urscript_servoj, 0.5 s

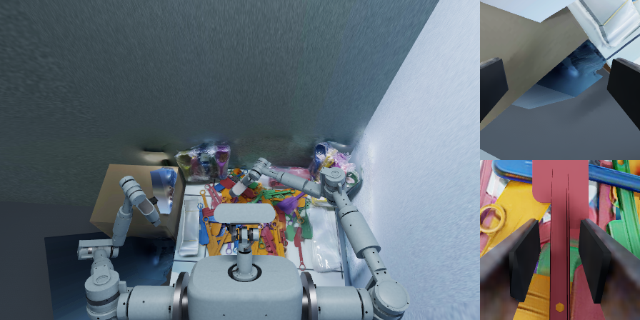R joints 30 98 -13 -45 82 50 11, 595 39 45, 25 27 -93, 73 -68 0, 33. L joints -5 61 104 117 112 148 -6, 370 403 240, -2 1 -100, -71 -71 0, 88. Camera -81 -2 1433, 52 2 -85, 0 -100 -1
servoj([0.5220, 1.7144, -0.2249, -0.7928, 1.4229, 0.8748, 0.1983]) # right
rq_move(160) # right
servoj([-0.0910, 1.0604, 1.8229, 2.0398, 1.9603, 2.5837, -0.0995]) # left
rq_move(1) # left

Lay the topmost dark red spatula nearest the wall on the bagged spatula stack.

servoj([0.5107, 1.7141, -0.2235, -0.7768, 1.4231, 0.8686, 0.1797]) # right
rq_move(255) # right
servoj([-0.0961, 1.0600, 1.8208, 2.0364, 1.9579, 2.5870, -0.0982]) # left
